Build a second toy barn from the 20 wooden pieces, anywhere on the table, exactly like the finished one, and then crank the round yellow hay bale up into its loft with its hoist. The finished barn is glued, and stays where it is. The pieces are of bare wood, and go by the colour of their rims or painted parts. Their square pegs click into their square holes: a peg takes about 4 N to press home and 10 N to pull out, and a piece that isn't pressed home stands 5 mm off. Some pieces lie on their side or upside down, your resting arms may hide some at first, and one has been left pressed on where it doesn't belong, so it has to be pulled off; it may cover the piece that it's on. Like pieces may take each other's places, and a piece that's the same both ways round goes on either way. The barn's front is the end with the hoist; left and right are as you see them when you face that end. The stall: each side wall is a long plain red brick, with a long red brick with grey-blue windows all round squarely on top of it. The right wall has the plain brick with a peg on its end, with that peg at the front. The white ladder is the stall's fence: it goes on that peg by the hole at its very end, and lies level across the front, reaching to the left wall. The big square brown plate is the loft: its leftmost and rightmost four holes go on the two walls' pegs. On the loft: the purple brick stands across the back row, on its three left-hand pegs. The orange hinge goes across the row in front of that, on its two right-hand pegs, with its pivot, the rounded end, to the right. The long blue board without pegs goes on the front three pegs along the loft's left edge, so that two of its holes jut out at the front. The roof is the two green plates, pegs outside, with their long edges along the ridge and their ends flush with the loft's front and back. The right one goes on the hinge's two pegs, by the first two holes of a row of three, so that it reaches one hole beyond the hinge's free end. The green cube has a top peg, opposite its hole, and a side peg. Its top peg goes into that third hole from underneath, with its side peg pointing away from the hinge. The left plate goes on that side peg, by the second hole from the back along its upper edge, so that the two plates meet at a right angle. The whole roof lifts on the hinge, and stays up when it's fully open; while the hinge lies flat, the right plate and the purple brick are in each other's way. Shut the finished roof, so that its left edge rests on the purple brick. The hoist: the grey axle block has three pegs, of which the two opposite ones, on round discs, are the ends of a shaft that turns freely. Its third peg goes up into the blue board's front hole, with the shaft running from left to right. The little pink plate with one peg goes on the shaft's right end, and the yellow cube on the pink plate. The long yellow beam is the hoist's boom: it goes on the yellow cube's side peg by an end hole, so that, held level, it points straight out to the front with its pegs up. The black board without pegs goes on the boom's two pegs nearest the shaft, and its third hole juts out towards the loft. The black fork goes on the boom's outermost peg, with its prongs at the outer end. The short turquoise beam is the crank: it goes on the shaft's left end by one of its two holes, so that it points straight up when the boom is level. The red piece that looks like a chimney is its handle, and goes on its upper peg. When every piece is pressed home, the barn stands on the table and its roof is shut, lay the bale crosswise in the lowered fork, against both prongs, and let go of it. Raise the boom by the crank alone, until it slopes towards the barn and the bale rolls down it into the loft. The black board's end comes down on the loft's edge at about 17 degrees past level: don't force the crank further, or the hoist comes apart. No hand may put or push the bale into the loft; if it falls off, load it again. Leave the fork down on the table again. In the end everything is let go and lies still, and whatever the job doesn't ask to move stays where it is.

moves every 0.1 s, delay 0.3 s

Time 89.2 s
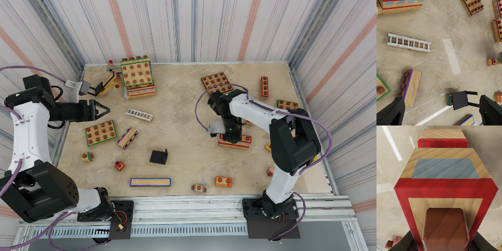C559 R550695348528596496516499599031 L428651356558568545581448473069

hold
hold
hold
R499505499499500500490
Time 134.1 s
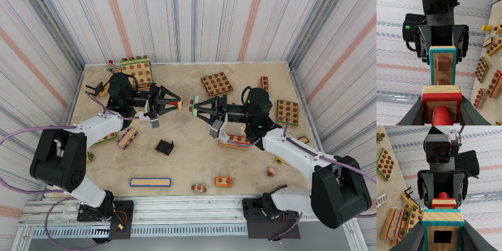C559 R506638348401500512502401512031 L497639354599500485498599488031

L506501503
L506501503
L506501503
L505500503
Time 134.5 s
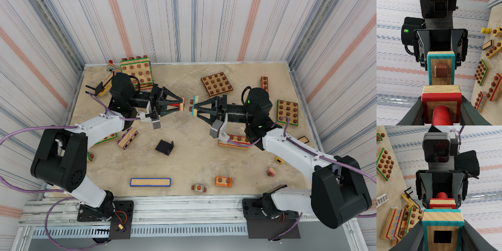C559 R506638348401500512502401512031 L498639353599500483498599488031

L503499504
L501497504
L501498503
L500498502
hold
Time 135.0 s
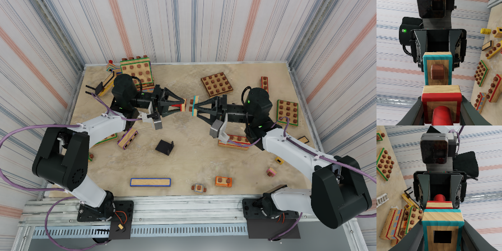C559 R506638348401500512502401512031 L499640353599500484498599488031

hold
hold
L499499495499500501490
L499499490
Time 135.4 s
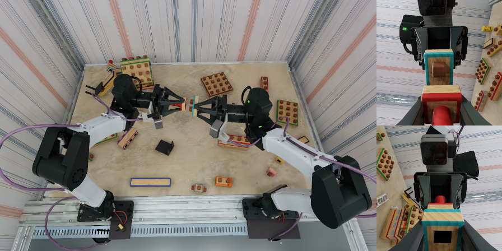C559 R506638348401500512502401512031 L499639353599500485499599488031

L498499488
L498498487499500502490
L499497486
L500496486
L500498487
L502500489
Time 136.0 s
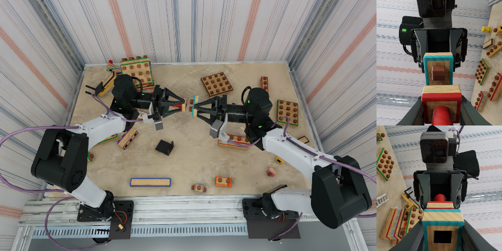C559 R506638348401500512502401512031 L500639352599500485498599489031

L503501490
L503501491
L500501492
L498500493
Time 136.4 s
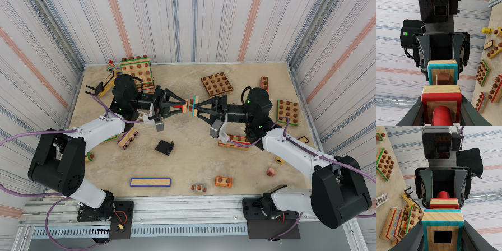C559 R506638348401500512502401512031 L501638350599501485498599489031

L497500493
L497500493
L497500493
L497499494
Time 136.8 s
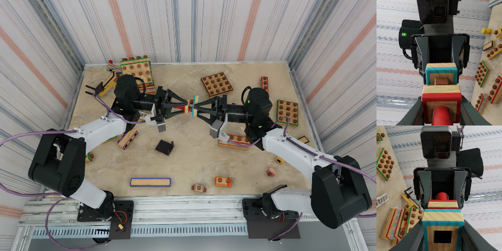C559 R506638348401500512502401512031 L502638350599501485497599488031

L498500496
L499501498
L500502499
hold
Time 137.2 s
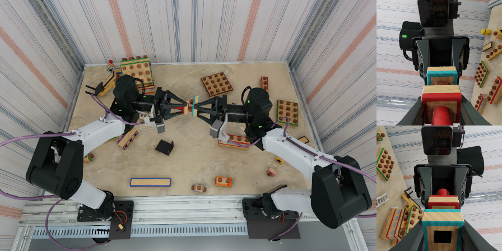C559 R506638348401500512502401512031 L501638349599501485497599488031

hold
hold
L501500499
L503500499
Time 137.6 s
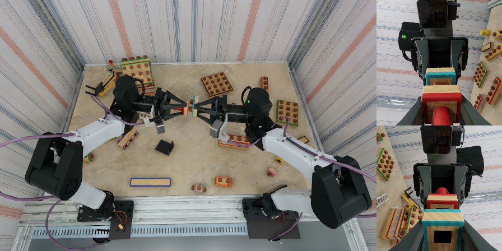C559 R506638348401500512502401512031 L502638348599502485497599487031

L503500499
L503500499
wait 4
L499500502501499499490
L497500503
L497500502
L497500502
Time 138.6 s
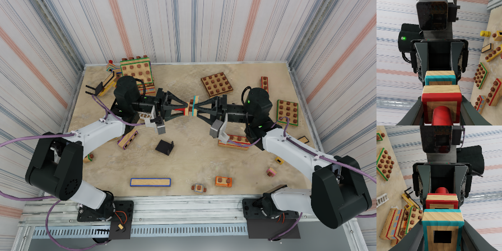C559 R506638348401500512502401512031 L502638348599502485497599487031

L498499501
L498500501
L498500501
L498500501
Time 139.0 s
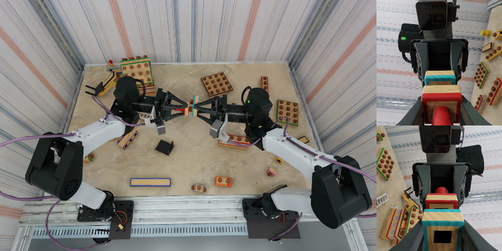C559 R506638348401500512502401512031 L502638348599501485497599488031

L498499501
L498499501
L499499502
L499500502
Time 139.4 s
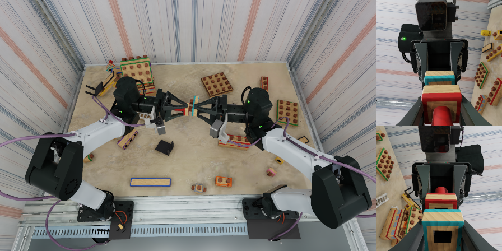C559 R506638348401500512502401512031 L502638348599501485497599488031

hold
hold
hold
hold
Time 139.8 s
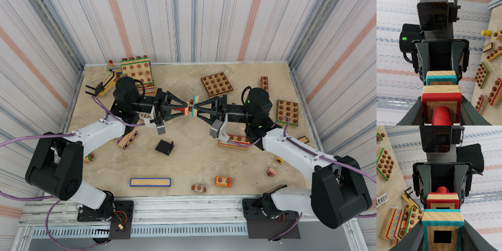C559 R506638348401500512502401512031 L502638348599501485498599488031

hold
L502501500
L504500499
L504500498
L504501498
L504501498
L504500498
L504500498
L504501498
L503501499
L502501499
L502501500
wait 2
L499501502
